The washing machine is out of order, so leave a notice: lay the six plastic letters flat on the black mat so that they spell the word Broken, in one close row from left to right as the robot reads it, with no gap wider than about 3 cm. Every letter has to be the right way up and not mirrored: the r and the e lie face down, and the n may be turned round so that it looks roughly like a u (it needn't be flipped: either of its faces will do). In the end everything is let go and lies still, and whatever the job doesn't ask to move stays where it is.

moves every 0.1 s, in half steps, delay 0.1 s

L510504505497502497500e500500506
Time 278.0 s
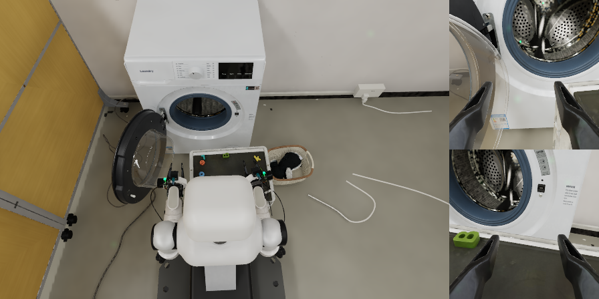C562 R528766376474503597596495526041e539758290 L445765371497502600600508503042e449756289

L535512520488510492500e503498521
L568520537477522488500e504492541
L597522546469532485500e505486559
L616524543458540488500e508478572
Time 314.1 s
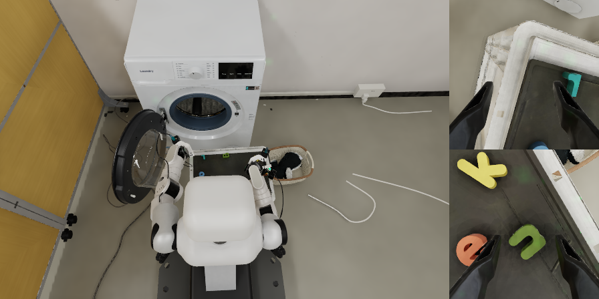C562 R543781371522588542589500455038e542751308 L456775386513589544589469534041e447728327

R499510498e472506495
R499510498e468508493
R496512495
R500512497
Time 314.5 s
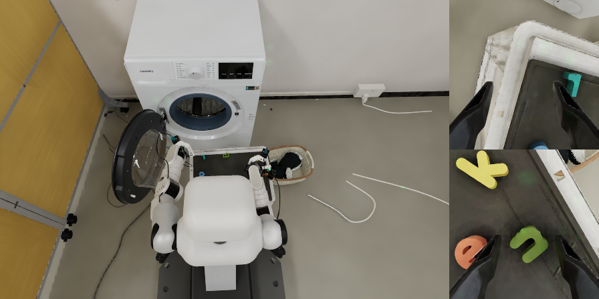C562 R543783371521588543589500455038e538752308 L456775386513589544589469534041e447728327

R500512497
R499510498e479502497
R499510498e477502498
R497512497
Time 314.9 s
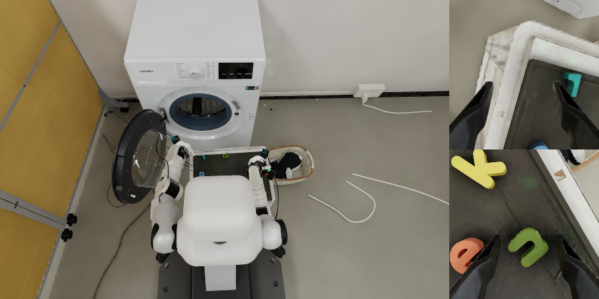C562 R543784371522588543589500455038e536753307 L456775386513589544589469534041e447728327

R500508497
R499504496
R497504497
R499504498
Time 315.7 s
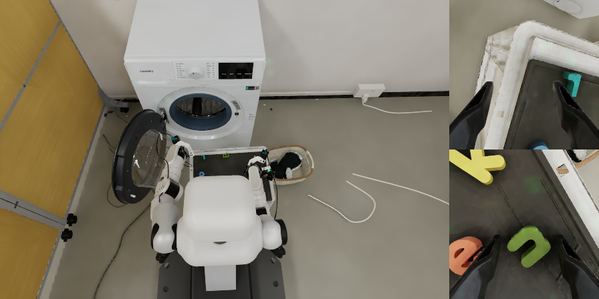C562 R543785371521588542589500455038e535753307 L456775386513589544589469534041e447728327

R500500500500502500483
R500500500500500500490
R500498500500500500494
R500498500500500500494
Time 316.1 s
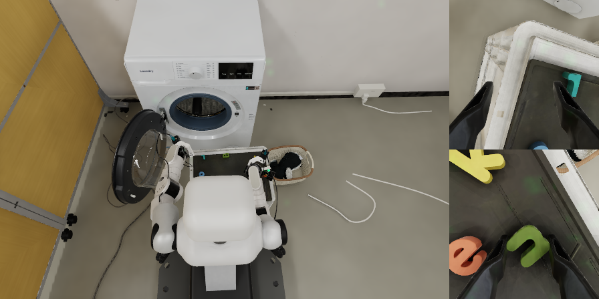C562 R543786371521588542589500455027e535753307 L456775386513589544589469534041e447728327

R500500500500500500494
R500488500500500500504
R500476500
R500468506
R498466510
R499478508
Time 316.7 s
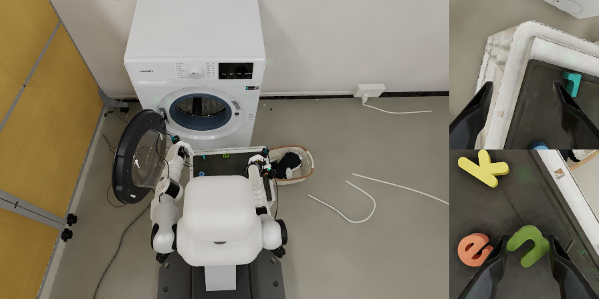C562 R542781371521589541589500455027e535752308 L456775386513589544589469534041e447728327

R501494504e490498503
Re489500499
hold
hold
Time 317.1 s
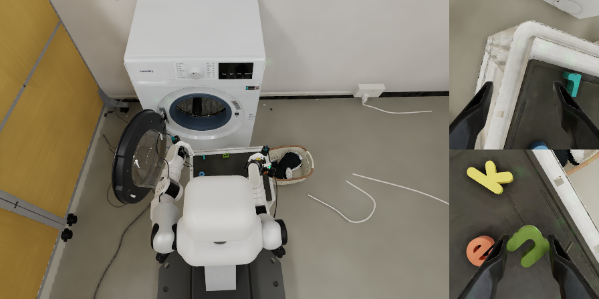C562 R542779372521588542589500455027e534752309 L456775386513589544589469534041e447728327

hold
R498498504500496500500e501500502
R496494511502486496500e508498503
R494488524505472490500e518496509
R490486535505458485500e526492512
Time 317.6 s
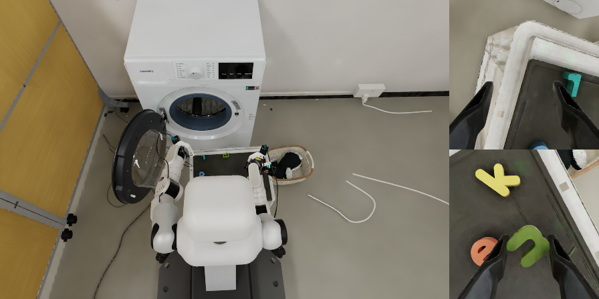C562 R542778374520587544593498462027e536751310 L456775386513589544589469534041e447728327

R487484540507448481500e533488514
R484488537507440481500e539484514
R483494533504434483500e544482515
R482500526500434484500e547476515
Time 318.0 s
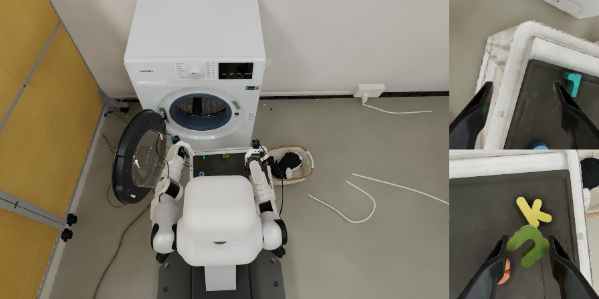C562 R538776382509583555599487503027e543748312 L456775386513589544589469534041e447728327

R486504514498434486500e549472514
R491512502495436491500e549470511
R499518490490442498500e548468507
R509518479487450500500e545468504
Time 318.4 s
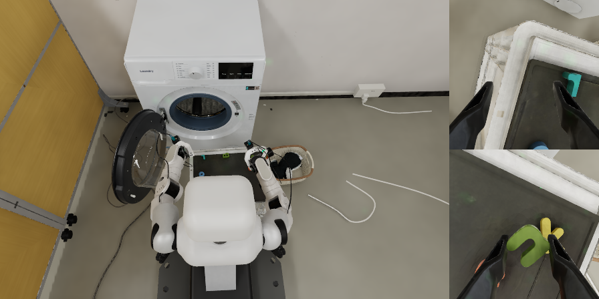C562 R535778384487585552585482550027e553743315 L456775386513589544589469534041e447728327

R516514473485458505500e541468502
R519510470485468507500e537470500
R522506471487476509500e531472497
R520504475489482509500e526478496
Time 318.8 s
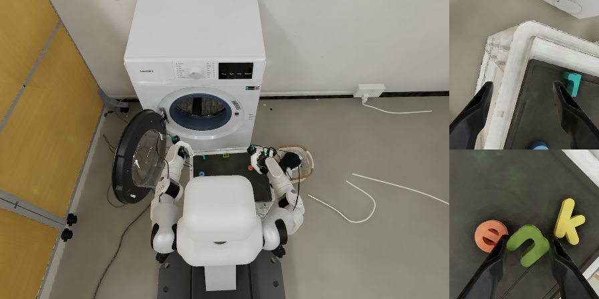C562 R537781378470588536567493574027e562736315 L456775386513589544589469534041e447728327

R518500482494488508500e519484497
R511500488497494505500e510490499
R505500496e503496500
hold
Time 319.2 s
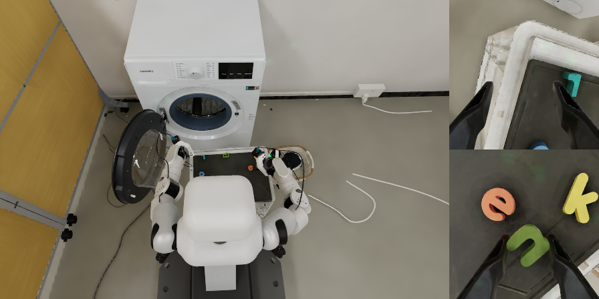C562 R540781374463588529561499579027e565733314 L456775386513589544589469534041e447728327

hold
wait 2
R498502501
R498506501
R498506501
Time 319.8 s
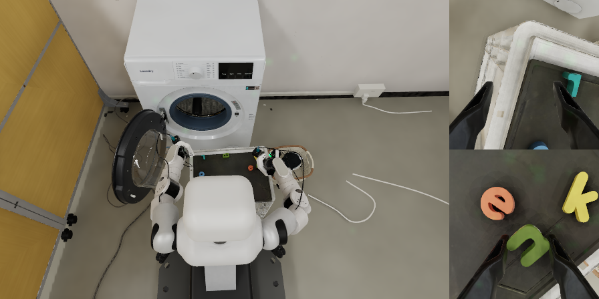C562 R540782374463588529561499579027e565733315 L456775386513589544589469534041e447728327

R500508500
R499508498
R499510498497498500500
R499512498
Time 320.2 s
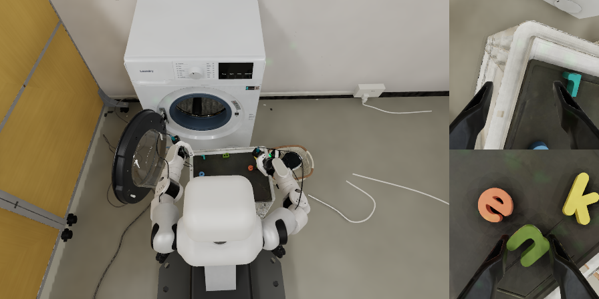C562 R540783374463588529561500579027e565733315 L456775386513589544589469534041e447728327

R498508501
R499508498e501492504
R499508498e504490505
R503508500
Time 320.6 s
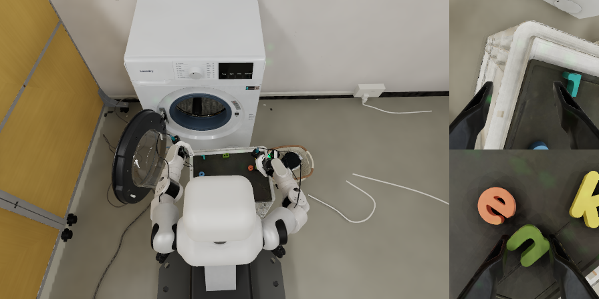C562 R540785374462588528560501580027e564733316 L456775386513589544589469534041e447728327

R503504500
hold
hold
hold
R500500500500498500514
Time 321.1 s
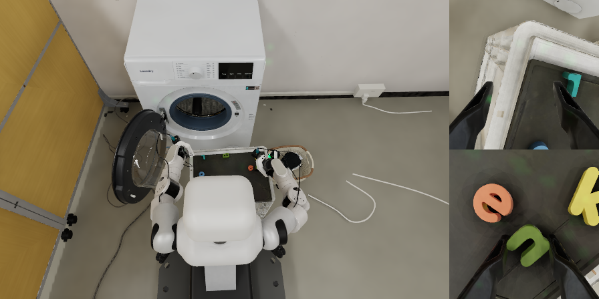C562 R540785374463588528561500579027e564733316 L456775386513589544589469534041e447728327

R500500500500498500510
R500500500502500499505
R500498500
R499488498
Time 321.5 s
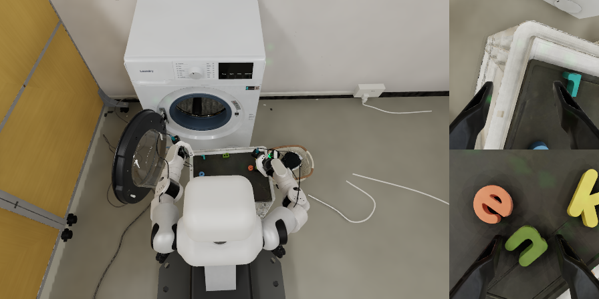C562 R540785374463588529560500580037e564733316 L456775386513589544589469534041e447728327

R499480498
R502470512
R501466523
R499478517
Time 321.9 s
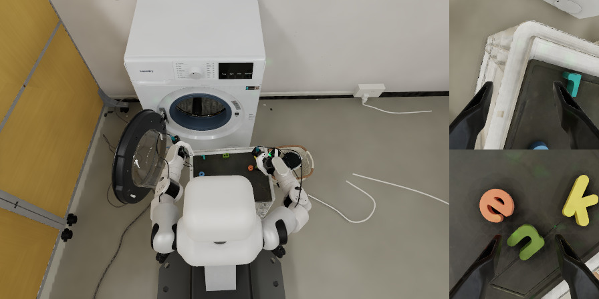C562 R540781375463589528560500580037e565731316 L456775386513589544589469534041e447728327

R497492505e502488506
Re503490503
R501496502
R500498500
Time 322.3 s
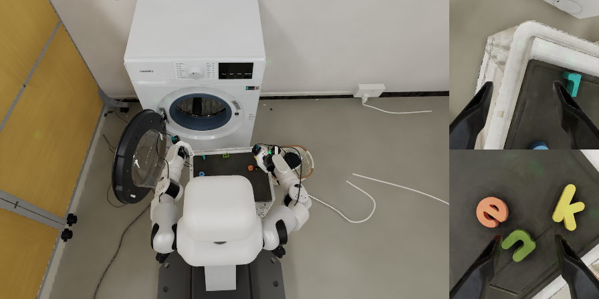C562 R540779376463588528560500580037e565729318 L456775386513589544589469534041e447728327

hold
hold
hold
hold
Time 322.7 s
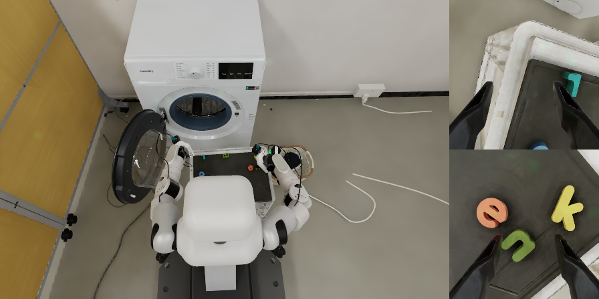C562 R540779377463588529560500580037e565729318 L456775386513589544589469534041e447728327

R498500510503508503500e494504502
R496502532508524506500e482512507
R496504551512540511500e471520512
R499510551512548514500e465524511
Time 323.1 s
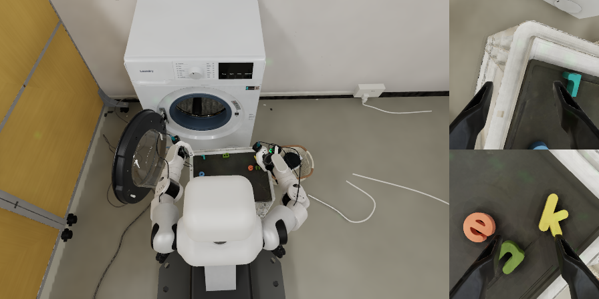C562 R540779381464586537570498571037e563731319 L456775386513589544589469534041e447728327

R501514538509546511500e467522507
R500512521504530507500e477516504
R499506508501512504500e490506503
hold
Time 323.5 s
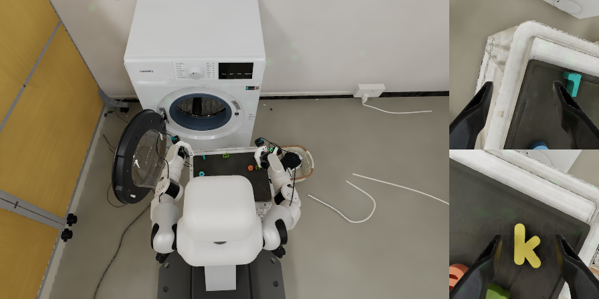C562 R541781388471581551587500550037e557734320 L456775386513589544589469534041e447728327

hold
hold
hold
R498502501
R499506498
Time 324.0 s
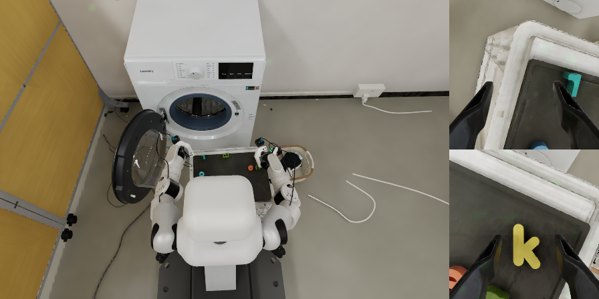C562 R541781388471581551587500549037e557735320 L456775386513589544589469534041e447728327

R499508498
R499510498
R499510498
R500508497
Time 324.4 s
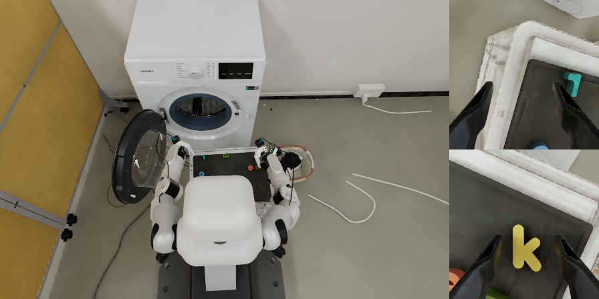C562 R540783389471581551587500549037e556735320 L456775386513589544589469534041e447728327

R500508497
R500510497
R497510497
R497510497
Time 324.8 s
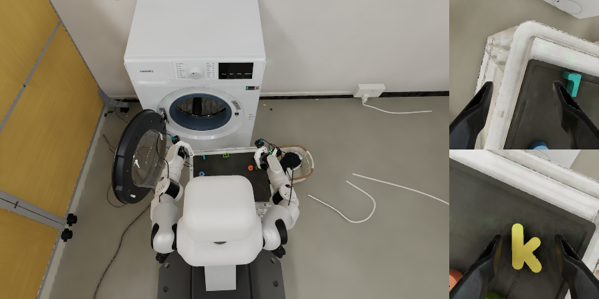C562 R540784388471581551587500549037e555735321 L456775386513589544589469534041e447728327

R500508497
R500506497
R499506498
R499508498
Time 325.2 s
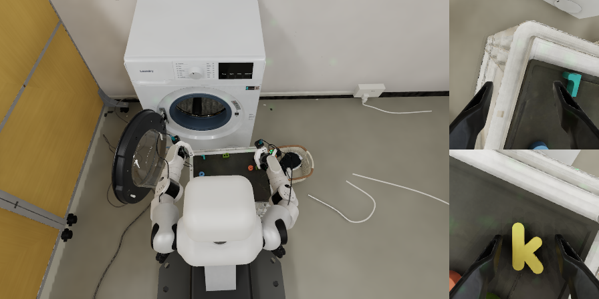C562 R540785388471581551587500549037e555736321 L456775386513589544589469534041e447728327

R499506498
R500504500
R500504500
R500500500
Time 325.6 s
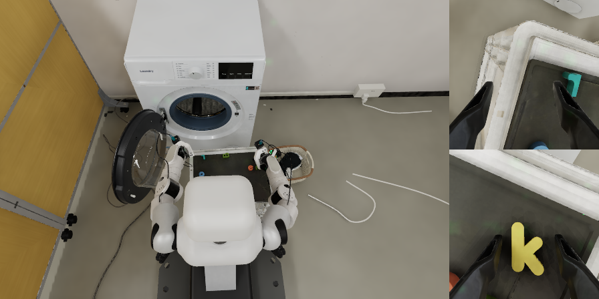C562 R540786388471581551587500549037e554736321 L456775386513589544589469534041e447728327

hold
hold
hold
R500500500500500500477
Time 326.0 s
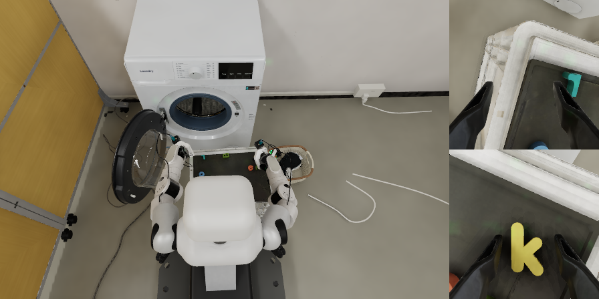C562 R540786388471581551587500549037e554736321 L456775386513589544589469534041e447728327

R500500500500500500477
R500502500500500500487
R500500500500500500494
R500500500500500500495
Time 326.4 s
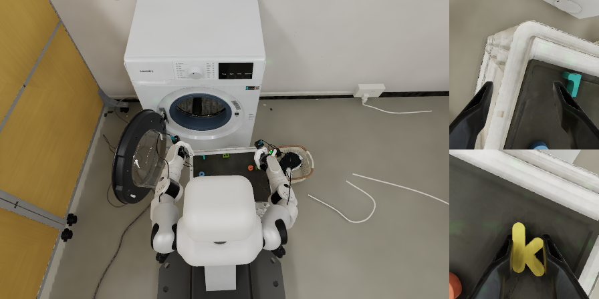C562 R540786388471581551587500549019e554736321 L456775386513589544589469534041e447728327

R500500500500500500495
R500488500500500500504
R500476500
R491462492
R480454483
R487472488
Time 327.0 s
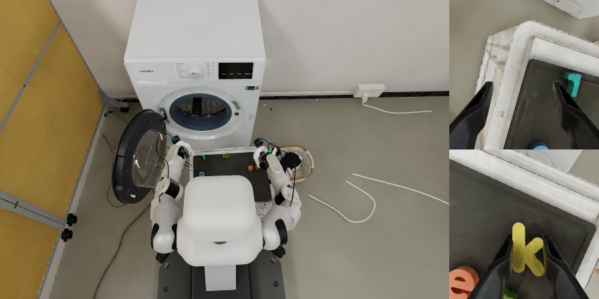C562 R539779387471581551587500549019e558735319 L456775386513589544589469534041e447728327

R497494497
hold
hold
R496502498e499504498
R482508494500502497500e492512497
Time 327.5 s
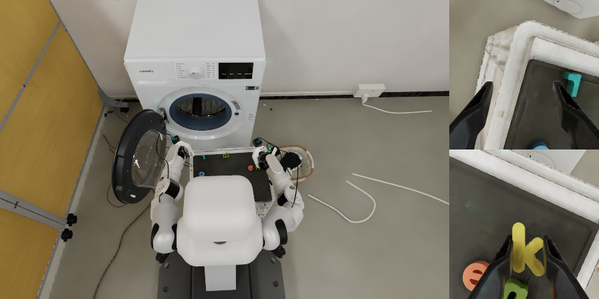C562 R537777386471581551587500549019e559735318 L456775386513589544589469534041e447728327

R465516490500504494500e481524493
R453520485500508494500e471534491
R449518480500512497500e466540485
R451512476502518499500e461544478
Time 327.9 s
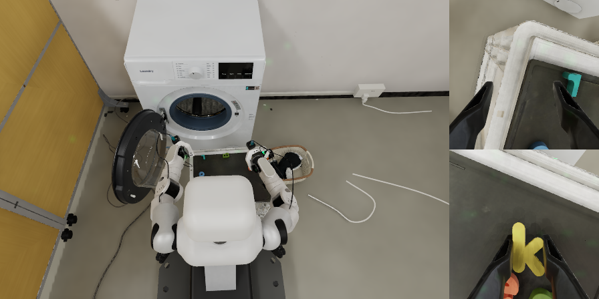C562 R530780384477582553589496545019e555740316 L456775386513589544589469534041e447728327

R461506476501526502500e458542473
R471504475501532507500e458538473
R481502474501534507500e461534470
R492500475498532507500e465526472
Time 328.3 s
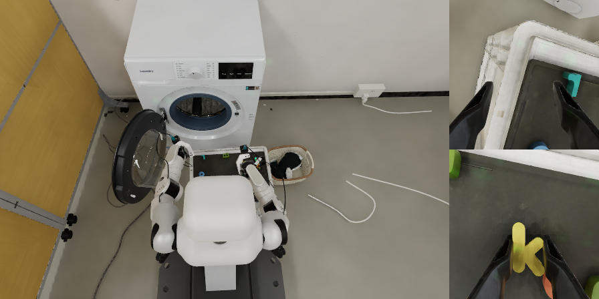C562 R523781379488581558597496525019e547748311 L456775386513589544589469534041e447728327

R499500480498528507500e473520478
R501500486500518506500e486512486
R499502493500506503500e496504493
hold
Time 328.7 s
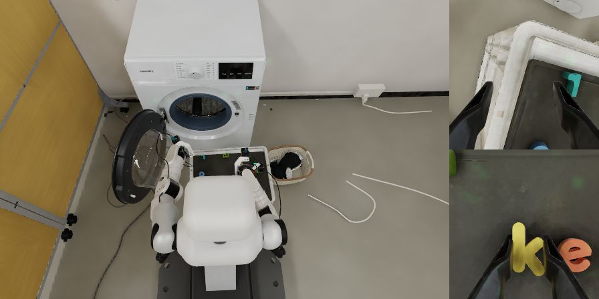C562 R523781376495581559600500509019e542752307 L456775386513589544589469534041e447728327

hold
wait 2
R500504500
R500506500
R500508500
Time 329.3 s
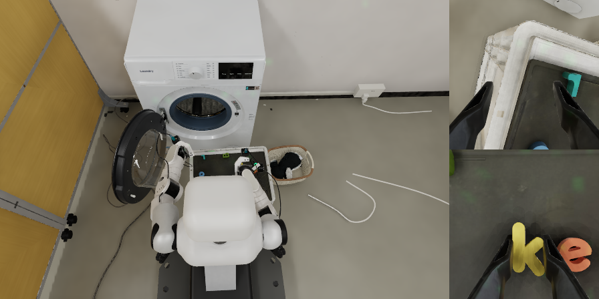C562 R523782376495581559600500508019e542752307 L456775386513589544589469534041e447728327

R500508500
R499508498
R497508500
R498508501
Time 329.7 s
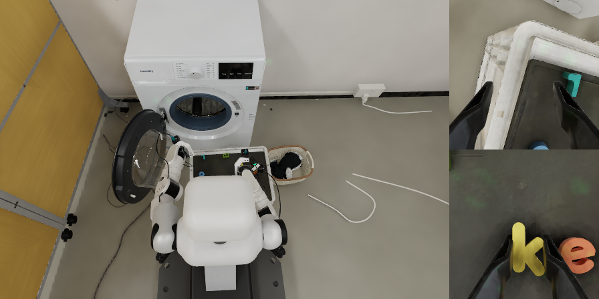C562 R523783376495581559600500508019e542752307 L456775386513589544589469534041e447728327

R500508500
R500506500
R500508500
R500508500
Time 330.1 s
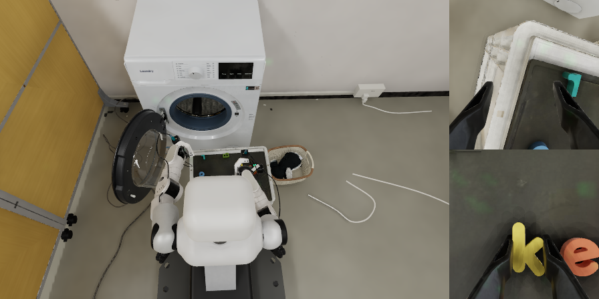C562 R523785376495581559600500508019e541752307 L456775386513589544589469534041e447728327

R500504500
hold
hold
hold
R498500501500502500514
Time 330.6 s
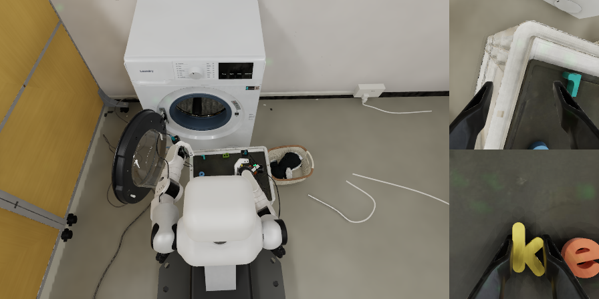C562 R523786376495581559600500508019e541752307 L456775386513589544589469534041e447728327

R498500501500502500508
R501496502
R501496502
R501486502
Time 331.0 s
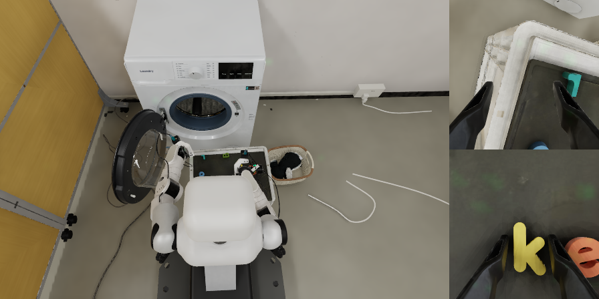C562 R523786376495581558600500508028e541752307 L456775386513589544589469534041e447728327

R501476502
R483450514
R464428528
R471450522
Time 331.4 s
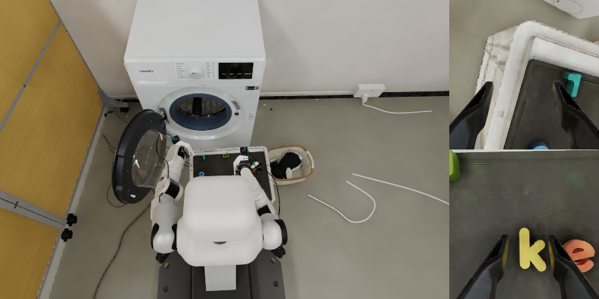C562 R521778377496582558600500507028e541751309 L456775386513589544589469534041e447728327

R491486508
hold
hold
hold
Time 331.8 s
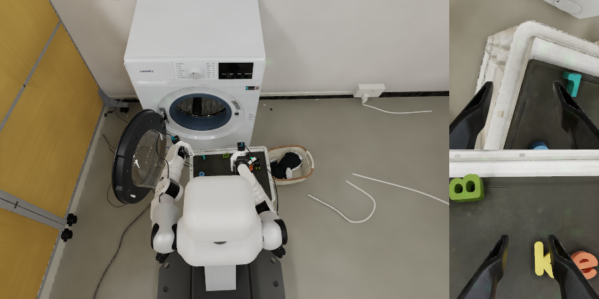C562 R518774379495581558600500508028e539749312 L456775386513589544589469534041e447728327

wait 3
R494502502501498502500e498500501
R480506507503494503500e494496508
R459512514501490504500e487490516
R446518517502490506500e480484523
R443520520504490505500e477480525
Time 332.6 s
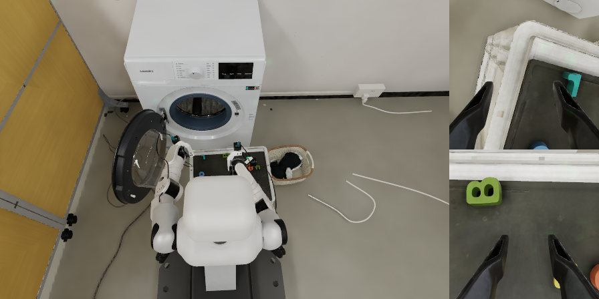C562 R512777381490580559599503512028e537748314 L456775386513589544589469534041e447728327

R449520523505492503500e472478526
R458516525507496502500e471474527
R471510525510500499500e474474525
R486504527512504495500e476474521
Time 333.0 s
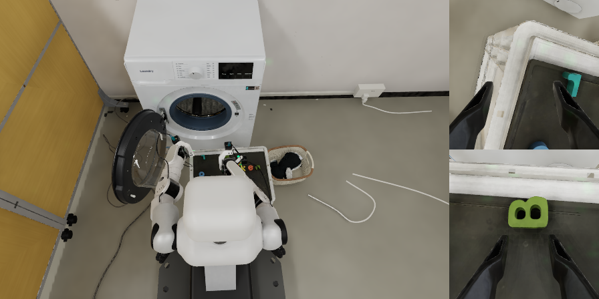C562 R502781386486577562598505517028e532743320 L456775386513589544589469534041e447728327

R496500527510504494500e477476517
R503496521509504495500e483482511
R502496512506504498500e492490506
R501498504e497496503
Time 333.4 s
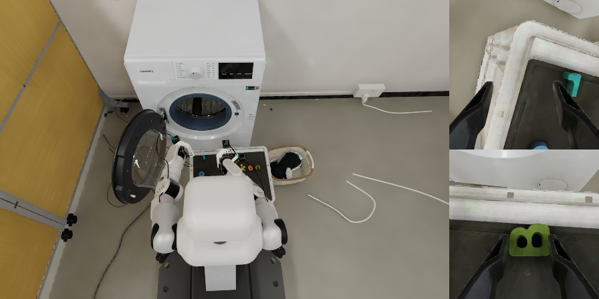C562 R502781390491573568599500514028e528739323 L456775386513589544589469534041e447728327

hold
hold
hold
hold
R500502500500500500514
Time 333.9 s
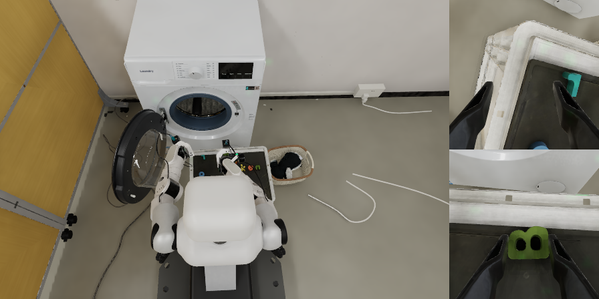C562 R502781391491572569599500513028e527739323 L456775386513589544589469534041e447728327

R500506500500500500514
R500508500500498500508
R500508500
R500508500
